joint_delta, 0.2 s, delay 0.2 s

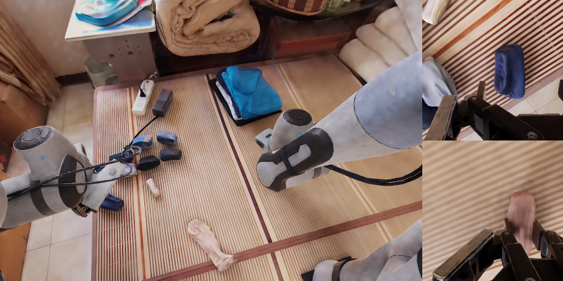R joints 26 6 -17 -159 7 165 -64, 371 -253 21, -2 -1 -100, -91 41 1, 27. L joints 19 2 -15 -149 0 151 -50, 436 319 83, -1 -1 -100, -80 60 0, 87. Camera 88 59 794, 54 -16 -83, -29 -96 0

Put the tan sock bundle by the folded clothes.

R487521513516532516465473 L501509500506518506483500
